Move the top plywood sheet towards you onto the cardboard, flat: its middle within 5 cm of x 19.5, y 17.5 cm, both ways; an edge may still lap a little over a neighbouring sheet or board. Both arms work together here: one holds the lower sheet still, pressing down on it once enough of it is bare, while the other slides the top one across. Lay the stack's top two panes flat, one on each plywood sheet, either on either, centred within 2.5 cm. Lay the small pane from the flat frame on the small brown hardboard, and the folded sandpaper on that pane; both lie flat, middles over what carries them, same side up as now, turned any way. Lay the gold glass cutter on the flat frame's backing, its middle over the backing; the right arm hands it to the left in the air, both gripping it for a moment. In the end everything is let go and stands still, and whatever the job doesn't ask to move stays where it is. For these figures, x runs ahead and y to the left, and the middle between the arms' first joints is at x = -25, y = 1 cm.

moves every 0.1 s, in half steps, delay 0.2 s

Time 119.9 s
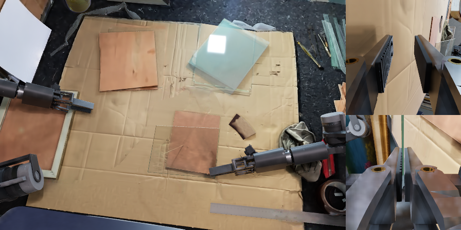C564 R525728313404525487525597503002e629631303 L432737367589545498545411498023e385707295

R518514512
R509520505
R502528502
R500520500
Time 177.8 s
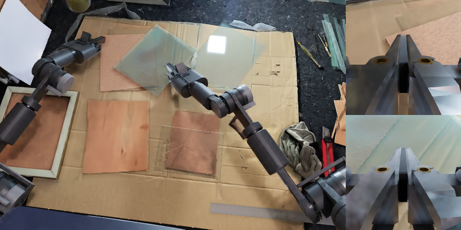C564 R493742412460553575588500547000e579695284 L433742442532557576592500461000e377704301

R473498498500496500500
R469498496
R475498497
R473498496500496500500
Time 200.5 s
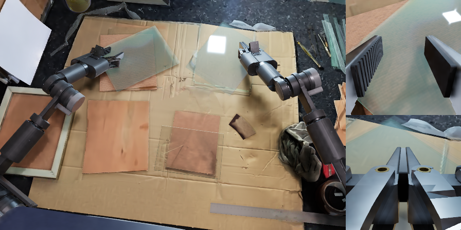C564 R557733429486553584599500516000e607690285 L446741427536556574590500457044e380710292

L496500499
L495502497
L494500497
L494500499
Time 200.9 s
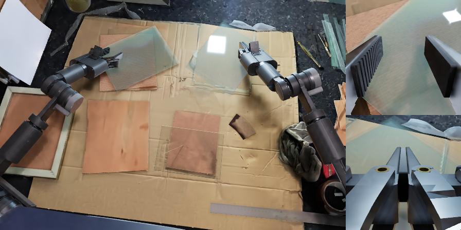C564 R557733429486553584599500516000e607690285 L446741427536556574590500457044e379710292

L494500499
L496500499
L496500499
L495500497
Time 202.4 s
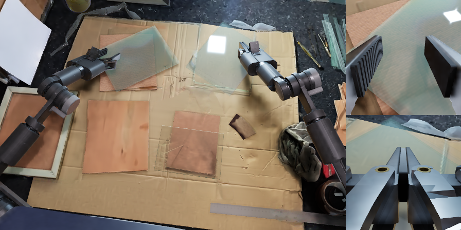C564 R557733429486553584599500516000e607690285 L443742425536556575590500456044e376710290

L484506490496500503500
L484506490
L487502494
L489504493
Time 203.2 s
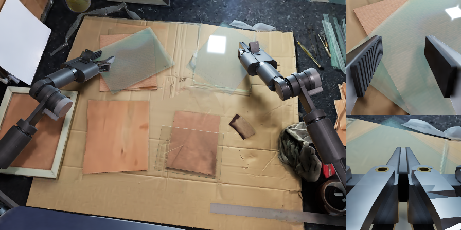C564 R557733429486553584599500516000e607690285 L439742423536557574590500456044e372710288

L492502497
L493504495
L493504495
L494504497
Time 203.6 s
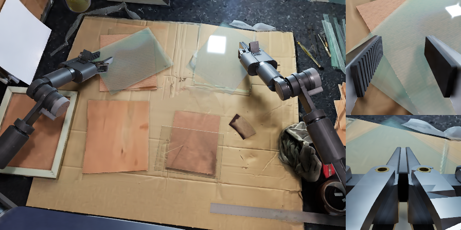C564 R557733429486553584599500516000e607690285 L437742422536558573590500456044e371710288

L494504497498500502500
L494504497
L494502497
L494504497
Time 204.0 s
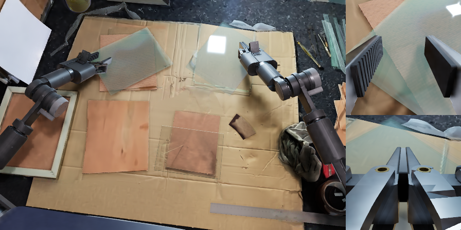C564 R557733429486553584599500516000e607690285 L436742421536558573590500456044e370710288

L495504497
L495504495
L493504495e486496504
L494502497498500500500e487494506
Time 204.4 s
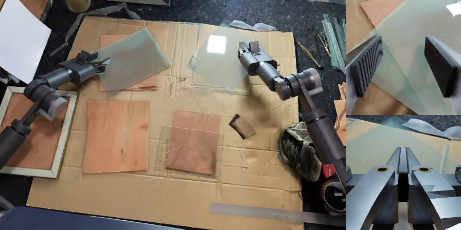C564 R557733429486553584599500516000e607690285 L435742421535558573590500456044e369710287

L494504497
L496502499
hold
L498504498
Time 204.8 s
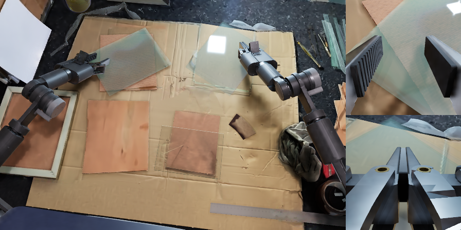C564 R557733429486553584599500516000e607690285 L434742420536559573590500456044e367709288

L498504498
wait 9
R497506510 L500502498
R497512521 L500500498
R496510517
R496508517
R495512521
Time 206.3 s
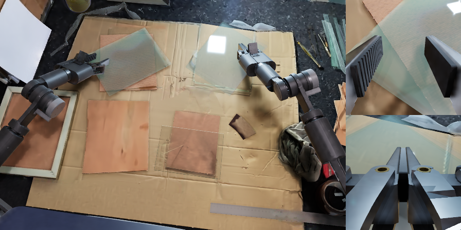C564 R557737430486553583599500516000e605690286 L434742420535559572590500456044e367709288

R496508515
R497510506
R498518502
R500520500
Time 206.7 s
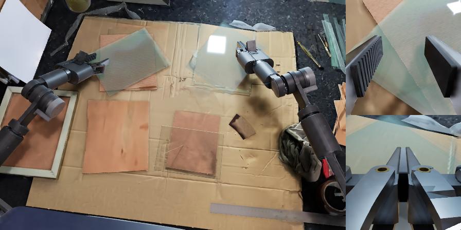C564 R557739434486553584599500516000e603688288 L434742420535559572590500456044e367709288

R500520498
R498514498
R495508497
R489502495500498500500
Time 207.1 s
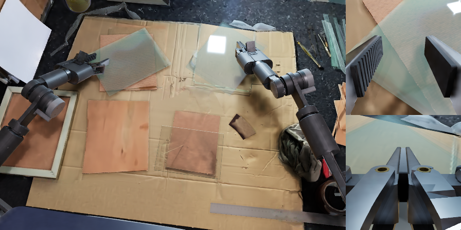C564 R556740435486552584599500516000e602688288 L434742420535559572590500456044e367709288

R485502494
R479504493500496500500
R472504490
R483502492
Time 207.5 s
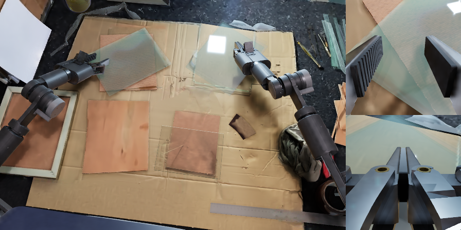C564 R555740435486552584599499517000e601689288 L434742420535559572590500456044e367709288

R481502493500496500500
R475504491 Le491496507
R474504489498496500500 Le491494507
R472502490
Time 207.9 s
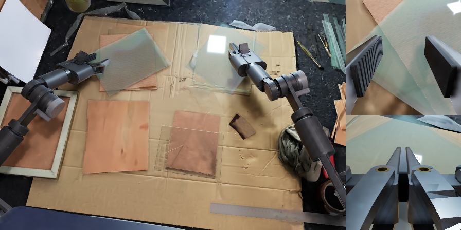C564 R550740433483552584598499520000e600689288 L434742420535559572590500456044e367709288

R477502491500496500500
R472502488
R472504488500496500500
R472502490
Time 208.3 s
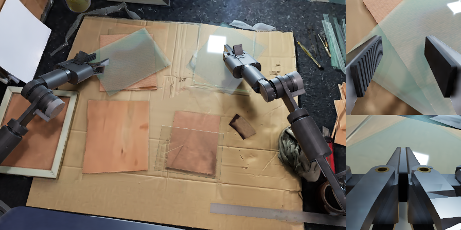C564 R544740431481552583597500523000e599690288 L434742420535559572590500456044e366709288

R477502491500496500500
R472502490
R474502489500496500500
R472504488498494500500
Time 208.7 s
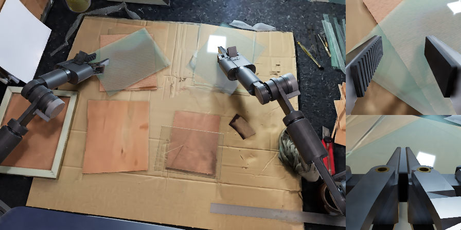C564 R539740429479552583597500525000e597691287 L434742420535559572590500456044e366709288

R476504489
R475502491500496500500
R470502488
R476502489500496500500
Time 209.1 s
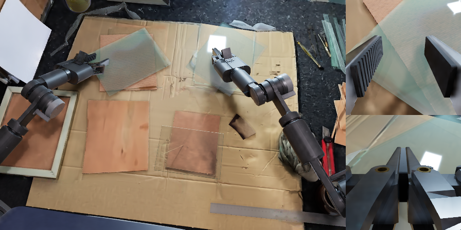C564 R533740427476552582596500528000e596691287 L434742420535559572590500456044e366709288

R474502489
R474502489500496500500
R470502488
R476504489498496498500 Le493496507
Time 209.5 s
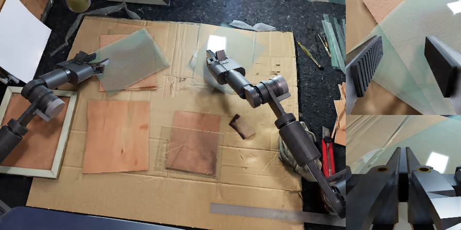C564 R528740425474552582595500531000e595692287 L434742420535559572590500456044e365709288

R474504489 Le491494507
R474500489500496500500
R472502488
R476504489500496500500
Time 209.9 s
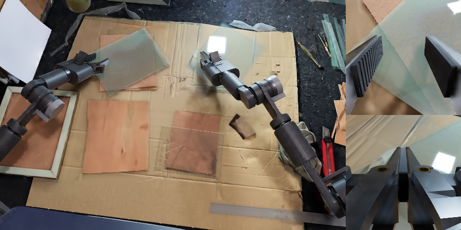C564 R523740423472552581594500533000e593692287 L434742420535559572590500456044e364708289

R472502488
R474502489500496500500
R472502488
R476502489500496500500
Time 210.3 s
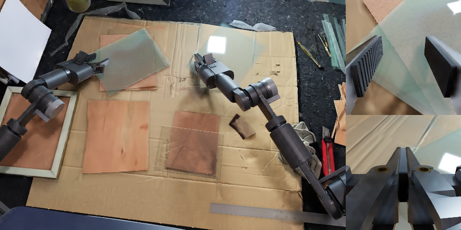C564 R517740421469552580593500536000e591693286 L434742420535559572590500456044e364708289

R474502489
R476504489500496500500
R472502488
R476502489500496500500
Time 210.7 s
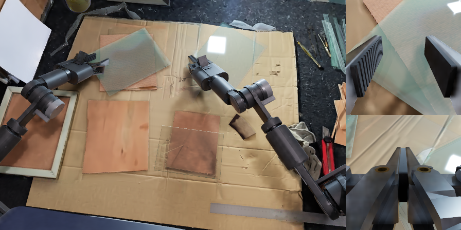C564 R512740419467551579592500539000e589693286 L434742420535559572590500456044e364708289

R472502488
R474502487498496498500
R472504488
R477502491500496500500
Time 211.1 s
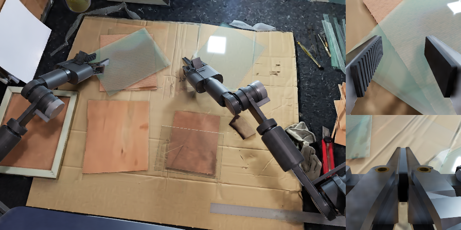C564 R507740417465551579591500541000e588694286 L434742420535559572590500456044e364708289

R474502487 Le493494507
R476502487500496500500 Le491494507
R472502488
R476504489500496500500
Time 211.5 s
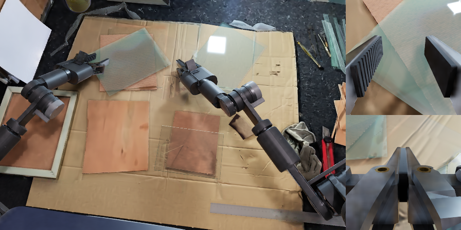C564 R501740415463552577590499544000e586694286 L434742420535559572590500456044e363708289

R474502487
R474502487500496500500
R472502486498494500500
R476502489
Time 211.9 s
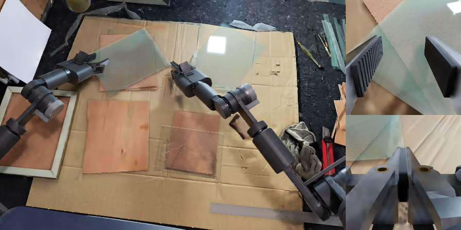C564 R496740412461551576589499546000e584694286 L434742420535559572590500456044e363708289

R476502489500496500500
R474502487
R476504487500496500500
R474502487
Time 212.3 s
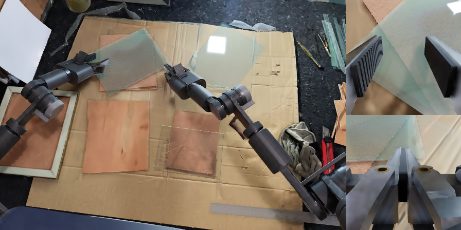C564 R491740410458552575587500549000e582694286 L434742420535559572590500456044e363708289

R476502489500496500500
R474504485
R474502487500496498500
R474502487
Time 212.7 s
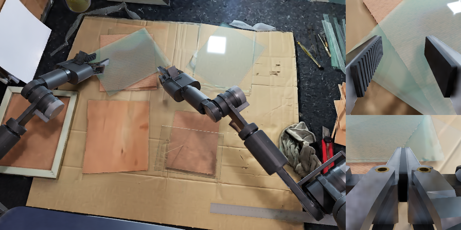C564 R485740408456551574586500551000e580694286 L434742420535559572590500456044e363708289

R476500489500496500500
R474500487 Le491494507
R474500487500496500500 Le491494507
R474500487
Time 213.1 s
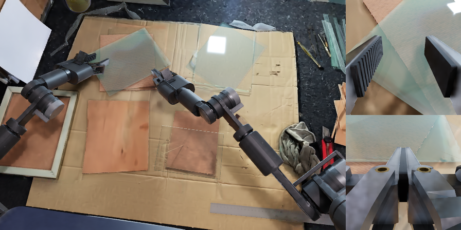C564 R480741405455552572585499553000e577694286 L434742420535559572590500456044e363708289

R476502489500496500500
R474500487
R474500487500496500500
R474500487e495494507
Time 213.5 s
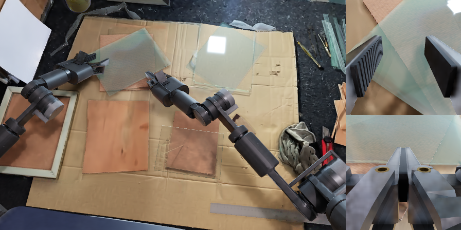C564 R475741403453552571583499556000e575694286 L434742420535559572590500456044e362707290

R478500489498496500500
R481500491
R483500492500498500500
R483500490500496500500
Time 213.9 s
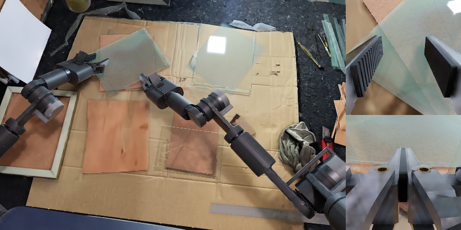C564 R470741400450552570581500558000e574693287 L434742420535559572590500456044e362707290

R485502492
R487502494
R491500495
R498496498
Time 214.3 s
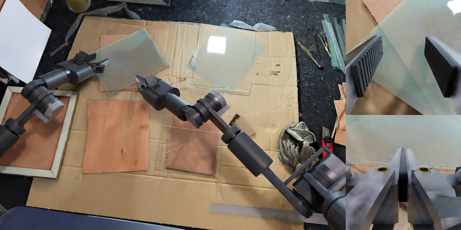C564 R467741399449552569580500559000e573693287 L434742420535559572590500456044e362707290

R500492500 Le493494507
R500490500 Le491494507
R500490500
R500490500
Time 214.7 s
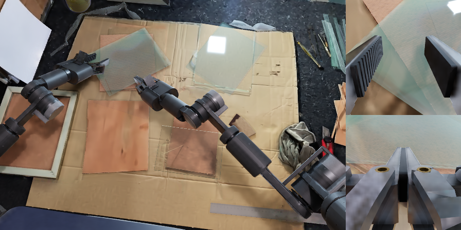C564 R466741398449553568580500560000e572693287 L434742420535559572590500456044e361707290

R500492500
R502494500
R500494502e509492509
R500496502e507492509
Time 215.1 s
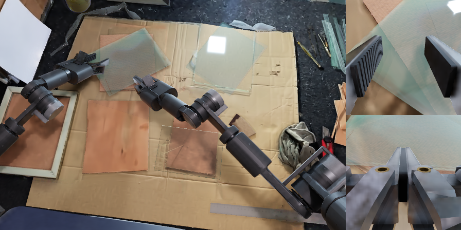C564 R465739397449553568580500560000e572693287 L434742420535559572590500456044e360706291

R502494502
R502494500
R500494500
R500494500
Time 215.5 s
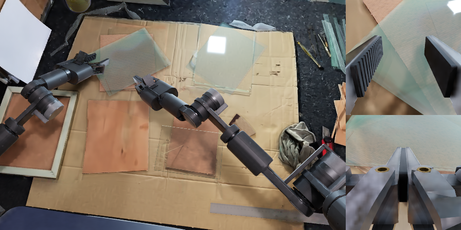C564 R466739397449553568580501560000e573692288 L434742420535559572590500456044e360706291

R500494500
R500494502
R500494502
R500494500 Le493494507
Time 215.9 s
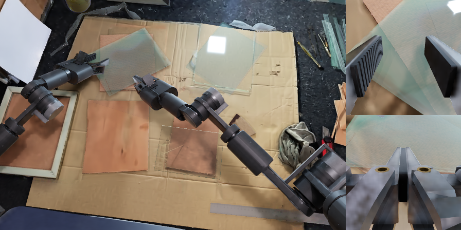C564 R466738397449553568580501560000e573692288 L434742420535559572590500456044e360706291

R500496500 Le491494507
R500496500
Re507492509
Re507492507
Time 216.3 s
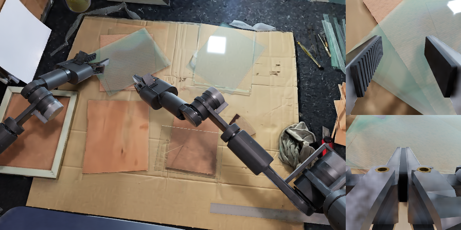C564 R465737397449553568580501560000e573692288 L434742420535559572590500456044e359706291

hold
hold
hold
hold
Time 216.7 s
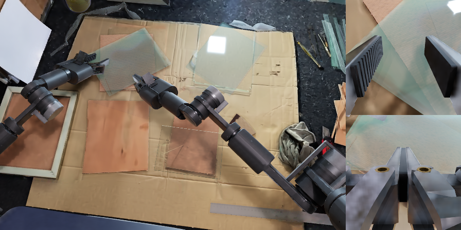C564 R465736397449553568580501560000e574691289 L434742420535559572590500456044e359705291

hold
R489502506
R477504509500498500500
R473504510
R473502510500498500500
R479500507
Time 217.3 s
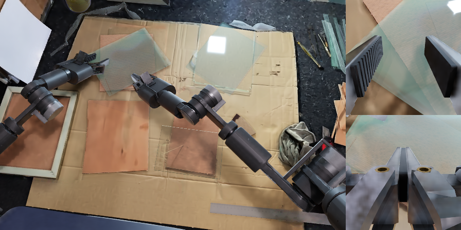C564 R463737398449553568580501560000e572689290 L434742420535559572590500456044e359705291

R479502507500498500500
R475504509
R473504510502496500500
R471502508
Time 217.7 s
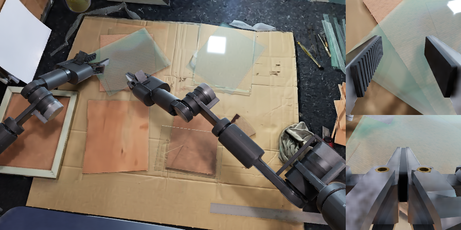C564 R459738400448553567579501561000e568687291 L434742420535559572590500456044e359705291

R481502507
R490508503e491486509
R496518501e497490506
R500520502
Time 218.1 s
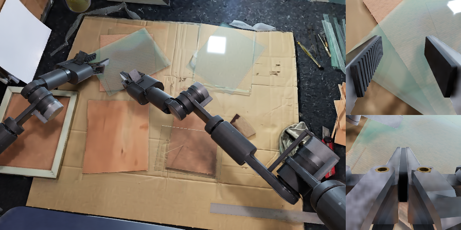C564 R454739401447553566578500562000e562684293 L434742420535559572590500456044e359705291

R500520500
R501516496
R499510494
R501506490
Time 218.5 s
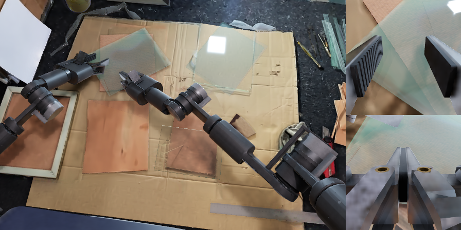C564 R453741403446551567578500563000e561683294 L434742420535559572590500456044e359705291

R500504484498498500500
R499504478
R500504474500498498500
R500504482
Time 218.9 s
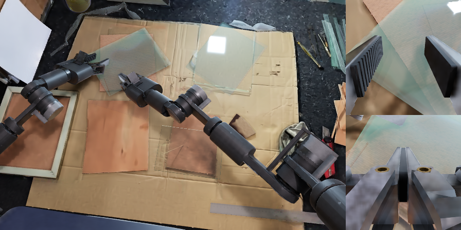C564 R452741400446551566577500563000e562684293 L434742420535559572590500456044e359705291

R500504482
R500504474500498500500
R498504470
R501506476498498500500
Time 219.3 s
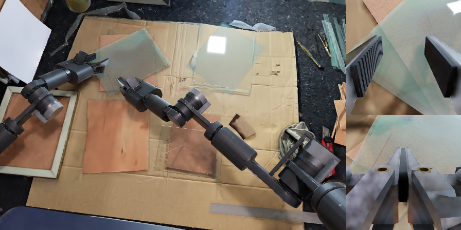C564 R452741396445552566577500564000e564687291 L434742420535559572590500456044e359705291

R499504476
R500504474500496500500
R498504470
R501506478
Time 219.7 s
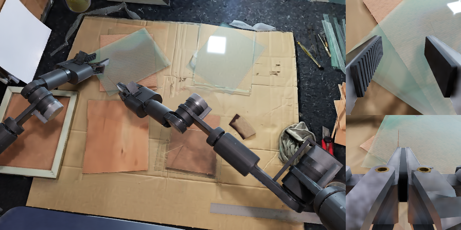C564 R452741390444551565576500566000e567690289 L434742420535559572590500456044e359705291

R499504476500498500500
R498504472
R498506470498496498500
R498504474e512502500
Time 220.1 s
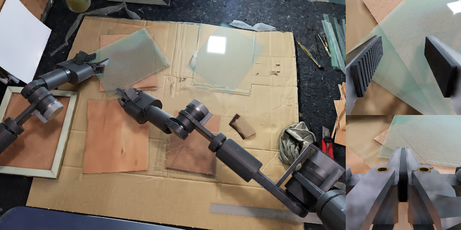C564 R451741386443551564574500567000e569692287 L434742420535559572590500456044e359705291

R499502478
R498504474500498500500
R496504470
R499504478500498500500
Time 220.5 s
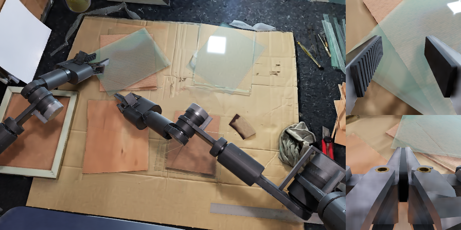C564 R451741380442552562573500568000e571694285 L434742420535559572590500456044e359705291

R497504476500496500500
R498504472
R498504470498496498500
R497504476e508500499
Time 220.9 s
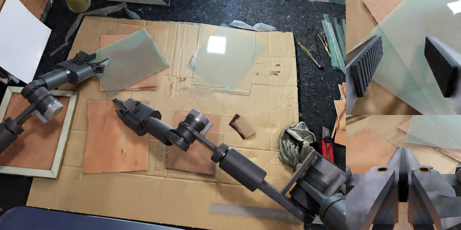C564 R450741375440552561572500570000e573695284 L434742420535559572590500456044e359705291

R497504480
R496504474498498498500
R496504468497496496500
R497502476
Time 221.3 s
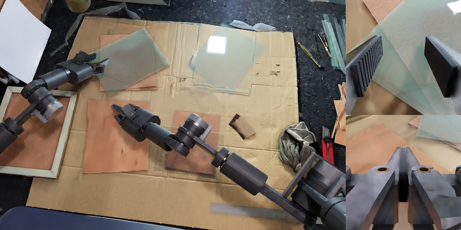C564 R449741370439553560570500571000e574696282 L434742420535559572590500456044e359705291

R495502478498498498500
R494504473496496499500
R494504471498496498500
R497504478
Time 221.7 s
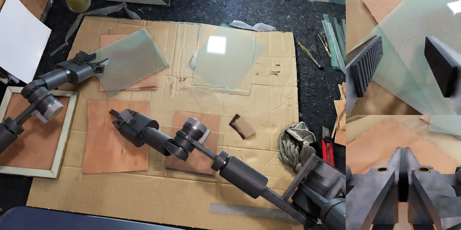C564 R448741365439554558568500573000e574697281 L434742420535559572590500456044e359705291

R497504476498498498500
R496504474495496497500e505496505
R494502475e505496507
R495502478498496498500
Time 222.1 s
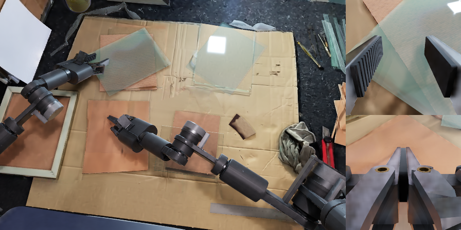C564 R447741359438556555567500574000e575698281 L434742420535559572590500456044e359705291

R495502478
R498502484
R496504482500498498500
R496504482
